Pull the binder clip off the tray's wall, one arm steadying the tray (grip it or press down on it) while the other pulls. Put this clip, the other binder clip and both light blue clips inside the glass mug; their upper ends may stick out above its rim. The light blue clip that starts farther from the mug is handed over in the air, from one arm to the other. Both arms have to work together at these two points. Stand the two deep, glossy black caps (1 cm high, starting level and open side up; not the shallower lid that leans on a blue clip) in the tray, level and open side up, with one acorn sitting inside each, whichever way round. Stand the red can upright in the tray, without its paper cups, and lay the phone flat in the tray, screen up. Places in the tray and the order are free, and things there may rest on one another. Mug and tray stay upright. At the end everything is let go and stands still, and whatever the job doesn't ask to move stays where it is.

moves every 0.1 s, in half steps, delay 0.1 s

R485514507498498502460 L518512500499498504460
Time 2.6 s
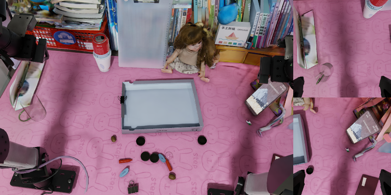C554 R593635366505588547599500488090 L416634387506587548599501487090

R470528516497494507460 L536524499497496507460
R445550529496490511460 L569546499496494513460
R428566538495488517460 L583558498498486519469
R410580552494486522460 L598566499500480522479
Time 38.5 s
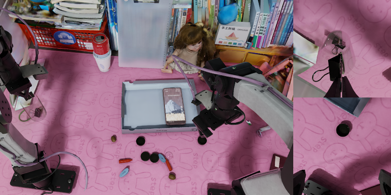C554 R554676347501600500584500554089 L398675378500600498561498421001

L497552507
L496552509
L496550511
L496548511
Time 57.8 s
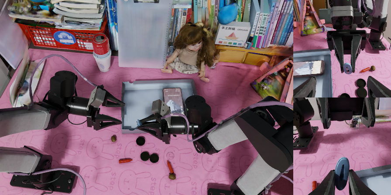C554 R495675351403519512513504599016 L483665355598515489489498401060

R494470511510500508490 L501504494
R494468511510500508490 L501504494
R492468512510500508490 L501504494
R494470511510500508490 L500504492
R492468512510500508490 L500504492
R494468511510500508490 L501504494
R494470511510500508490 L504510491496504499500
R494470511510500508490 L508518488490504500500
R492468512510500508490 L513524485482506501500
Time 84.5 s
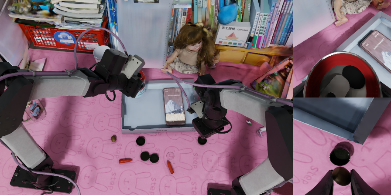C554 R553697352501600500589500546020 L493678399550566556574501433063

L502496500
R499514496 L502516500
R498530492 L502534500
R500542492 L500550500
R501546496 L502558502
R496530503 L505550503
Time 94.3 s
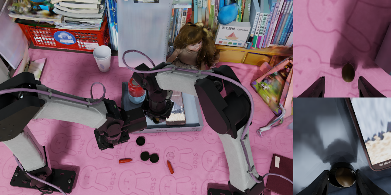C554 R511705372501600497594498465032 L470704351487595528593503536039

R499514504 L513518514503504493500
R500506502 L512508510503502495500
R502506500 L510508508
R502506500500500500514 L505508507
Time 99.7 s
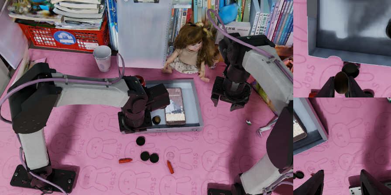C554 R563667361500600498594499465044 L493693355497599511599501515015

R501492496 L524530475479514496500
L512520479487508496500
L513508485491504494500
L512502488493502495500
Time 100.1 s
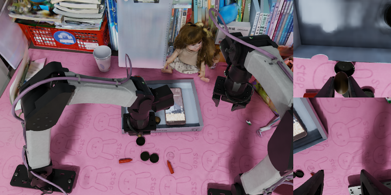C554 R563666361500600499594500465044 L495697353497600503600502508015

L512500488493500495500
L510500490493500495500
L510500490493500495500
L510500490493500495500
L510500490493500495500
L508500490493500495500
L508500490495500497500
L508500490495500497500
L508500490495500497500
L508500490495500497500
L508500490495500497500
L508500490495500497500
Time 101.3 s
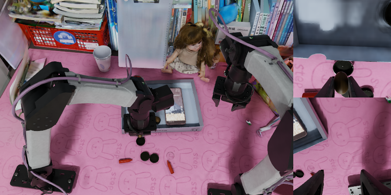C554 R563666361500600498594499465044 L496697352498600502600502508015

L507500493
L505500495
L504498497
hold
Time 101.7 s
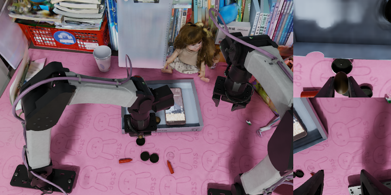C554 R563666361500600499594500465044 L496697352499600500600501508015

hold
L502498498
L501496494
L501496494
L499496496
L499496496
L499496496
L499496496
L499496496
L499498496
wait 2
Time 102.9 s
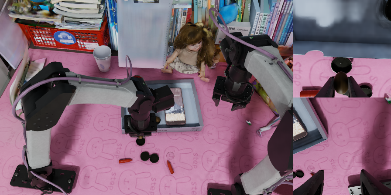C554 R563666361500600499594500465044 L496697351499600500600501509015

hold
L500496500
L500496500
L500496500
L502510500
L502526500
L504536499
L506542499
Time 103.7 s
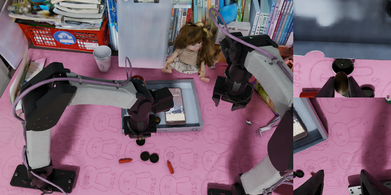C554 R563666361500600499594500465044 L496699351499600500600501509015

L506532501
L506522501
L507512503
L505508503
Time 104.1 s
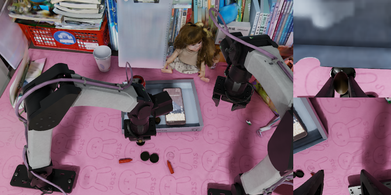C554 R563666361500600499594500465044 L496703350500600500600500509015

L502508502498502500534
L500508500498502500534
L500508500498502502521
L500508502
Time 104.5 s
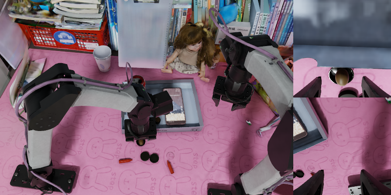C554 R563666361500600499594500465044 L497703350500600500600500509047

L500520502
L500530500
L500528500
L498520500
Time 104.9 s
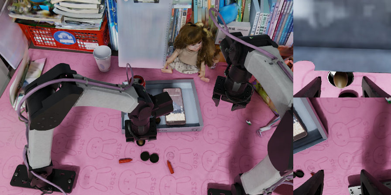C554 R563666361500600499594500465044 L497704350500600500600500509048

L500512502
L502510502
L500510502
L498510500
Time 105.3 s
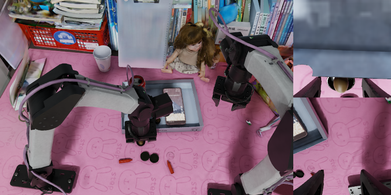C554 R563666361500600499594500465044 L497705350500600500600500509048

L498510500
L498510500
L498508500
L498508500
L498508500
L498508500
L498508500
L498512500
L498512502
L500508502
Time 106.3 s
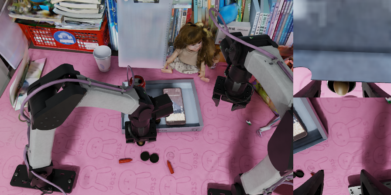C554 R563666361500600499594500465044 L497707350499600500600501509048

L500506502
L500504502502500500475
L498502502500500500475
L498502502500500500486
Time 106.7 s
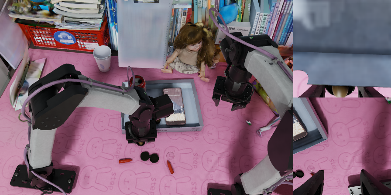C554 R563666361500600499594500465044 L497707351500600500600500509034

L498502500500500500493
L498502500500500500493
L498502500500500500493
L498480500
L498456500
L498422502
L499390504
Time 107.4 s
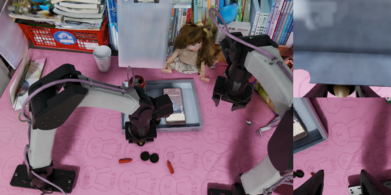C554 R563666361500600499594500465044 L496706350498600499600502509031

L502388512501514496490
L497406515502528498490
L487440517500548502490
L482462524499560504490
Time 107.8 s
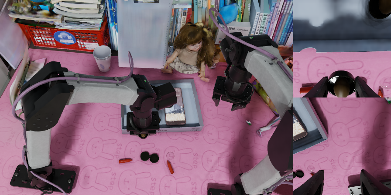C554 R563666361500600499594500465044 L499694351501600500600499500031

L483468538500576502490
L491470547500590498490
L494474552502602498490
L494480554500608500490
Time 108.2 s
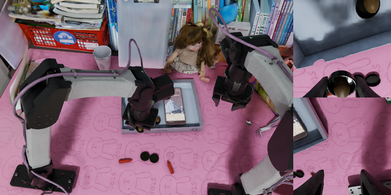C554 R563666361500600499594500465044 L497690356500600500594500466031

L496484552500612500490
L496486552500614502490
L495484548500610500490
L495484546500604500490
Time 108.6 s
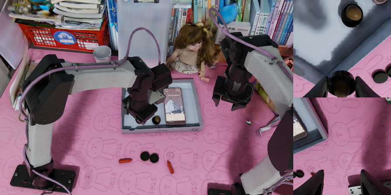C554 R563666361500600499594500465044 L496689364500600499566500425031

L495488540500590500490
L495492536500580500490
L497508529502564500490
L499520525502550500490
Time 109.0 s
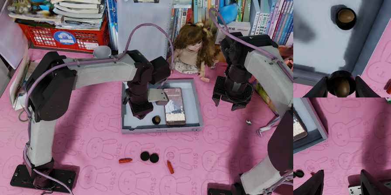C554 R563666361500600499594500465044 L495689369499600499528499404031

L500534520502532500490
L501544518502518498490
L499534516502508498490
L503518516
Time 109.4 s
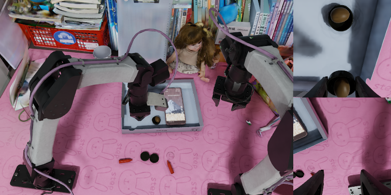C554 R563666361500600499594500465044 L494695370498600498512498401031

L505502517505502495490
L505498515506500497490
L500498512
L500498510
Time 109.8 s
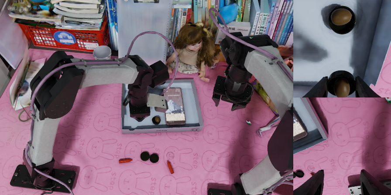C554 R563666361500600499594500465044 L495696371499600499511499401031

L500498510
L500498510
L500498510
L500498510
L500498510
L500498508
L500498508
L501498504
hold
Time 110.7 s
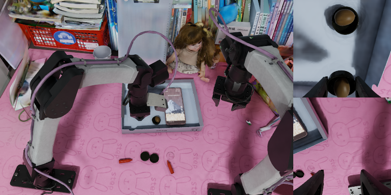C554 R563666361500600499594500465044 L495696372499600499511499401031

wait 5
L500516500
L498536500
L496552499
L496562499
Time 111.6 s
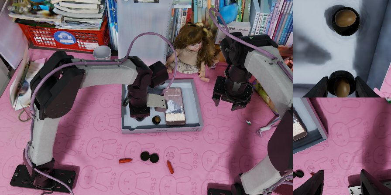C554 R563666361500600499594500465044 L495698372499600500511500401031

L500554500
L503546504
L505528505
L505516505
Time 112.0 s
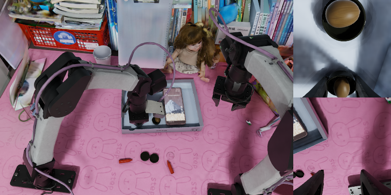C554 R563666361500600499594500465044 L494706371498600499511499401031

L503510504
L500510502
L500510502500500498514
L500508502500500498514
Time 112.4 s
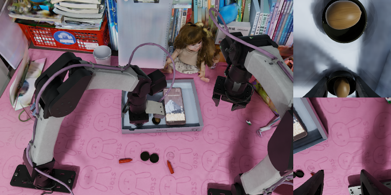C554 R563666361500600499594500465044 L494707371499600499511499401032

L500508502500500500511
L499510506
L499488506
L499466506
L499432506
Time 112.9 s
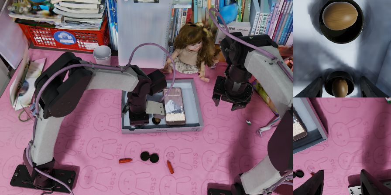C554 R563666361500600499594500465044 L494707371499600498511499401044

L501398506
L476378505
L447370502
L396386502
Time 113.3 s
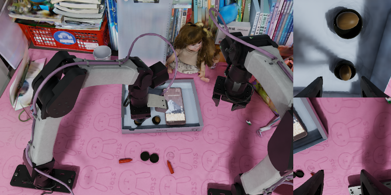C554 R563666361500600499594500465044 L494696373500600500511500401044

L366406502
L345426499
L340436494495506505500
L348440495496508503500
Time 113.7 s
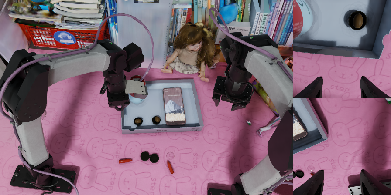C554 R563666361500600499594500465044 L475683376500600501515501401044

L350440494496510503500
L352440492496512503500
L354442492496514503500
L365448487494514501500
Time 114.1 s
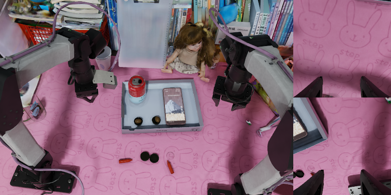C554 R563666361500600499594500465044 L450674380500600502517502402044

L377452483494514501500
L407460481494516501500
L429460483496516501500
L465464486500514498500
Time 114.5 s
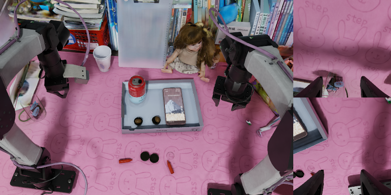C554 R563666361500600499594500465044 L430670380499600499517500401044

L485470487500512498500
L499476486502508498500
L504478487502506498500
L502478487
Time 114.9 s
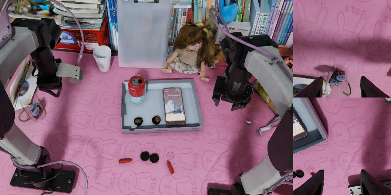C554 R563666361500600499594500465044 L426668380498600499513499401044

L502478487
L502478487
L502478489
L502478489
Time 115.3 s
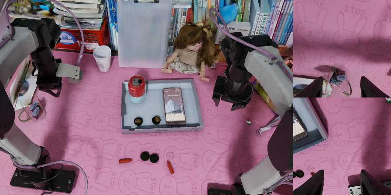C554 R563666361500600499594500465044 L426668380498600499511499401044

L502480491
L502484491
L502486491
L503488493
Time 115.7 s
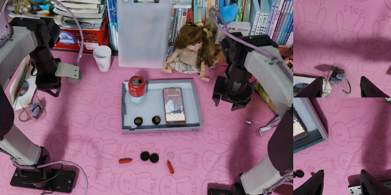C554 R563666361500600499594500465044 L426667379499600499511499401044

L503490495
L504492497
L504492497
L504492497
L504492497
L504492497
L504494497
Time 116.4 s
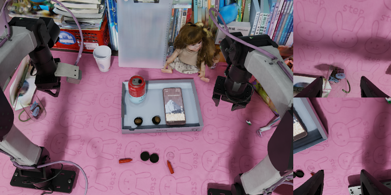C554 R563666361500600499594500465044 L426666379499600499511499401044

L504496497
L504498499
hold
hold
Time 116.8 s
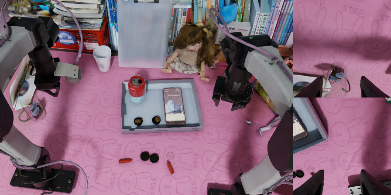C554 R563666361500600499594500465044 L426666379499600500511500401044

hold
hold
hold
hold
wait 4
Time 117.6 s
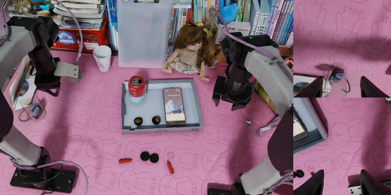C554 R563666361500600499594500465044 L426666379499600500511500401044

hold
hold
hold
hold
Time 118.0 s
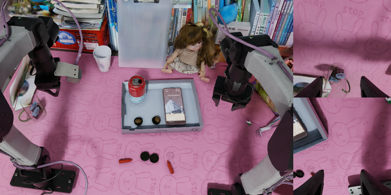C554 R563666361500600499594500465044 L426666379499600500511500401044

hold
hold
hold
hold
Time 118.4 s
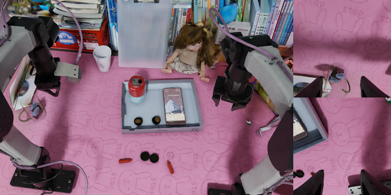C554 R563666361500600499594500465044 L426666379499600500511500401044

done
